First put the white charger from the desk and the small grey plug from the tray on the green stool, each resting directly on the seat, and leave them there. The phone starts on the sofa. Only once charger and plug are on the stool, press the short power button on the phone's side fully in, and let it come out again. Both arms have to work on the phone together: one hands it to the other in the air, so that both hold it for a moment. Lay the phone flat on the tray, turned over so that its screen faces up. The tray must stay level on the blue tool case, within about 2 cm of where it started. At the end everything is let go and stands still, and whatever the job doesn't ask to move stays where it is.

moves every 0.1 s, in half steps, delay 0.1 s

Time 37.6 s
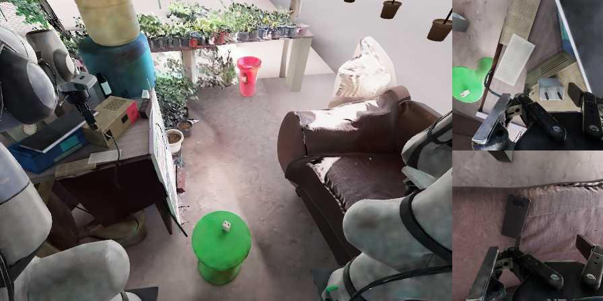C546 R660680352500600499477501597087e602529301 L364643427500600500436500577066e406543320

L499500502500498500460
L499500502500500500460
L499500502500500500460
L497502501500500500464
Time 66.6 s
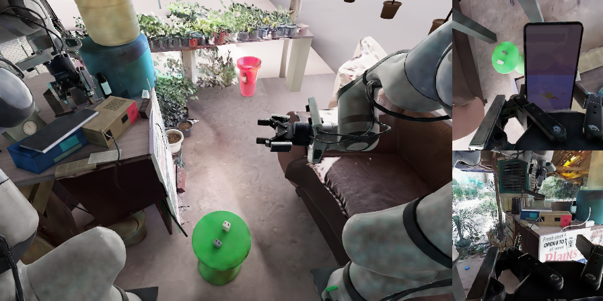C546 R520619389401499514514500599087e586528302 L374612415525592470404528505076e392551323

R498502506 L303550575545540528490
R498502506 L302550573544542529490
R500502506 L326566563537538526490
R500500506 L349584554531534524490
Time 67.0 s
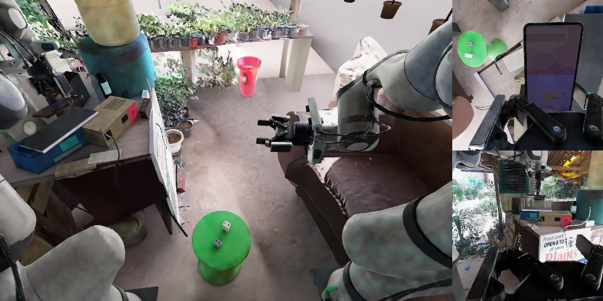C546 R520619389401499514514500599087e586528302 L347616425510599490405513528076e388553322

R498500506 L402606537518524519490
R498498504 L442618523509516515490
L473612512502510512490
L483598508500508511490
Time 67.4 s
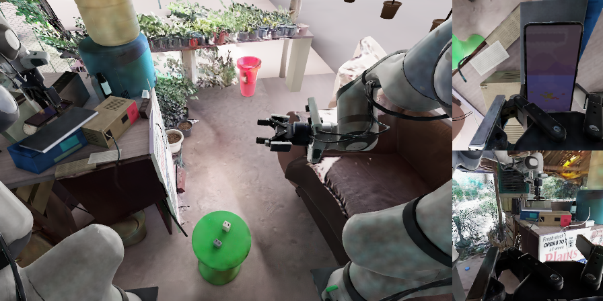C546 R520619390401499514514501599087e586528303 L334628430505600500407504537076e383555321

L484576506501508509490
L481560505500506511490
L479550504500506511490
L477546503500506511490
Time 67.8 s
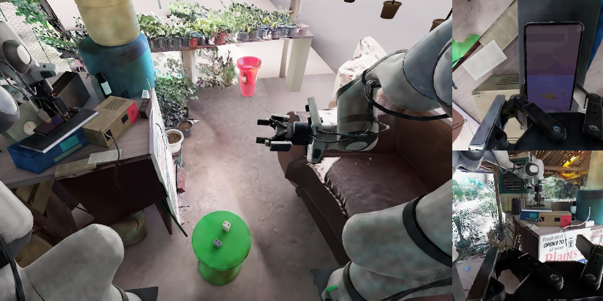C546 R520619390401499514514501599087e586528303 L335637430505600500407504538076e382556322

L478542506501506509490
L478542506501506509490
L479536509501506509490
L479532509501506509490
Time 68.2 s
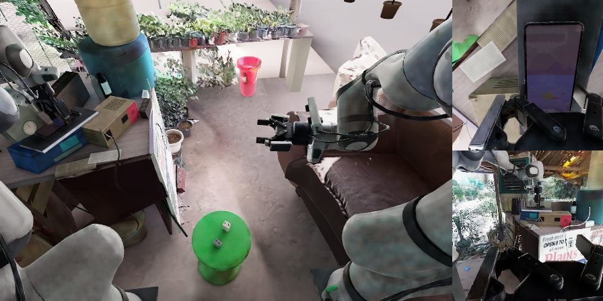C546 R520619390401499514514501599087e586528303 L335640429505600500407504538076e382556322

L479528509501506509490
L479526509501506509490
L479524509501506509490
L484522506500504506490
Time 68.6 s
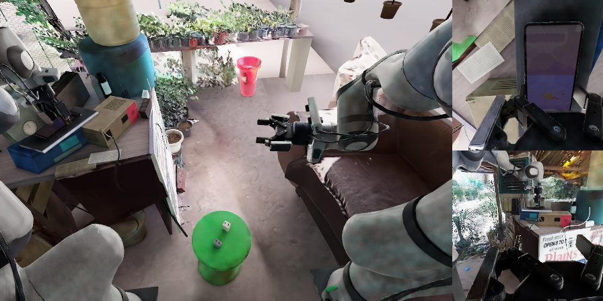C546 R520619390401499514514501599087e586528303 L334641430503600500408503538076e382556322

L490516504500504504490
L494508504
L497502503
L497502501499500502514
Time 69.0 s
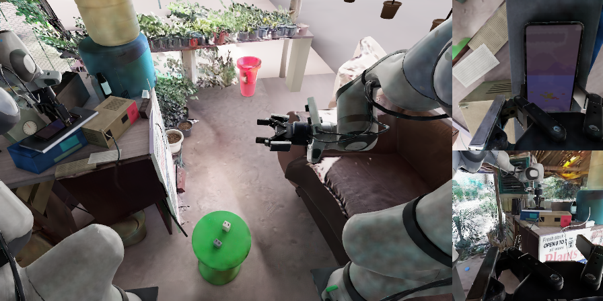C546 R520619390401499514514501599087e586528303 L332643430502600500408501540076e381557322

L499502502499500502512
L500502500500500500512
L500502500500500500507
hold
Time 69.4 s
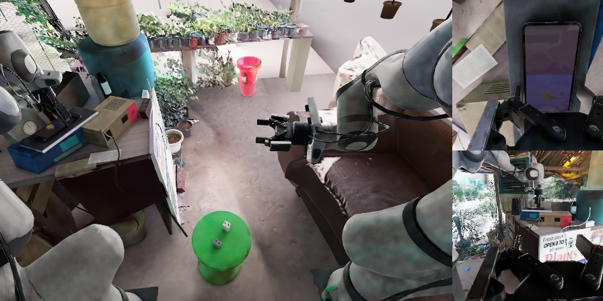C546 R520619390401499514514501599087e586528303 L332643431500600500408500540088e382557323

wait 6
L503482499
L503462499
L503434499
L503406497
L508376497
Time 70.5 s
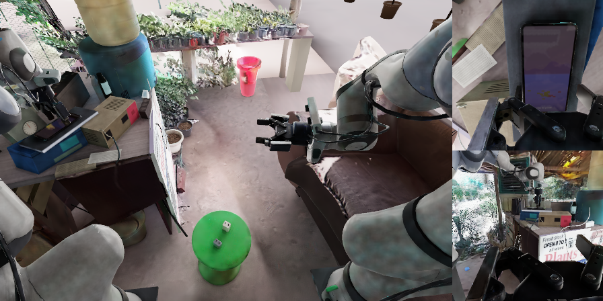C546 R520619390401499514514500599087e586528303 L331641431499600500408499540088e382557322

L512356498
L513368501
L514388504
L514432504500500494500
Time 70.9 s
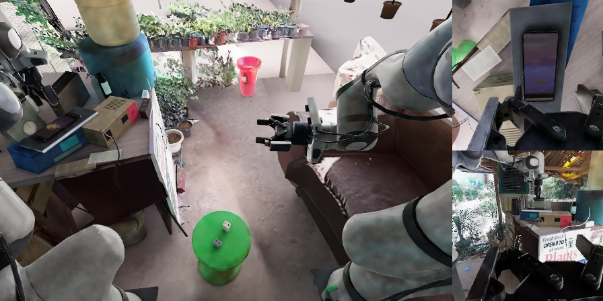C546 R520619390401499514514500599087e586528303 L330622430498600500408498540088e385555322

L511468505500500494500
L511490505499500491500
L510496502499500491500
L509496504499500491500
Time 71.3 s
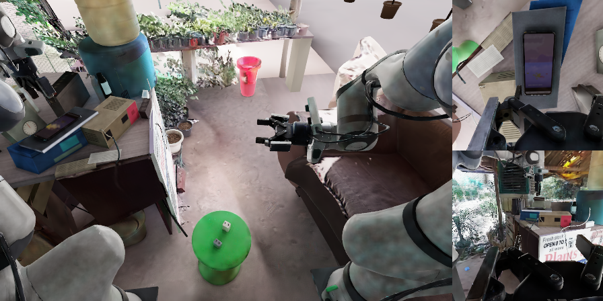C546 R520619390401499514514500599087e586528303 L331617430497600500408497540088e385554322

L507494505500500494500
L505494504
L503496503
hold
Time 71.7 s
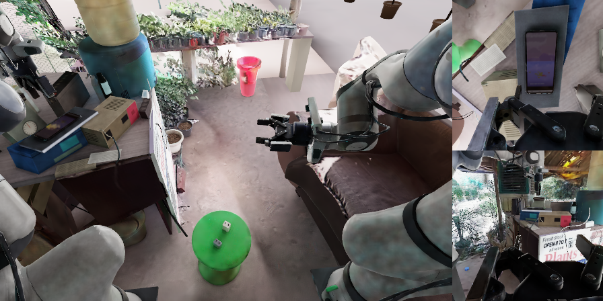C546 R520619389401499514514500599087e586528302 L332616430500600500408500540088e385555323

hold
hold
hold
hold
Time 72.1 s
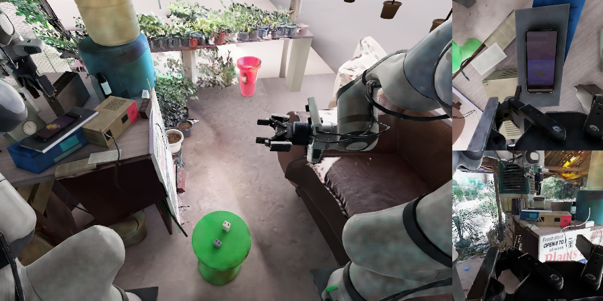C546 R520619389401499514514500599087e586528302 L332616431500600500408500540088e385556323

hold
hold
hold
hold
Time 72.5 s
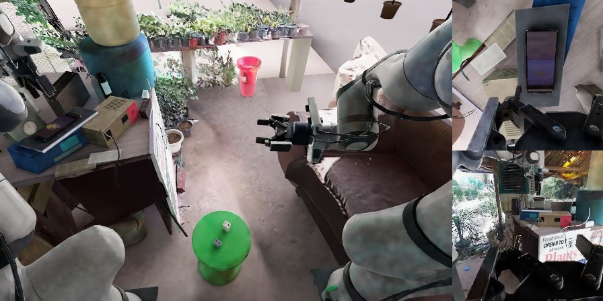C546 R520619389401499514514500599087e586528302 L332616431500600500408500540088e385556323

hold
hold
hold
hold
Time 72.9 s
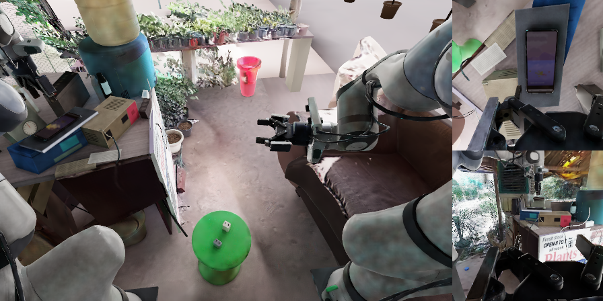C546 R520619389401499514514500599087e586528302 L332616431500600500408500540088e385556323

hold
hold
hold
hold
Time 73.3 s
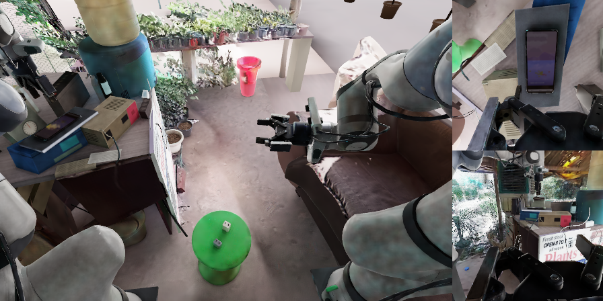C546 R520619389401499514514500599087e586528302 L332616431500600500408500540088e385556323

done
